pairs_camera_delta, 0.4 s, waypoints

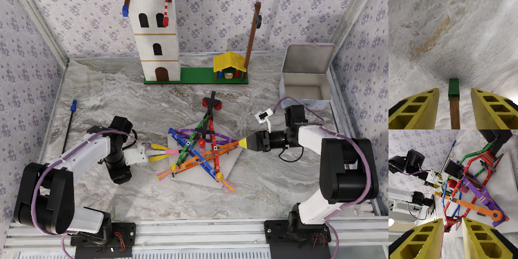R 161 43 938, -95 9 30, 30 -3 95, 23. L -253 148 977, -6 51 86, 43 79 -44, 39. Camera 953, -2 -49 -87

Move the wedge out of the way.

R: position x=+0 y=+0 z=+0 | L: position x=-1 y=+4 z=+9 grip=+1
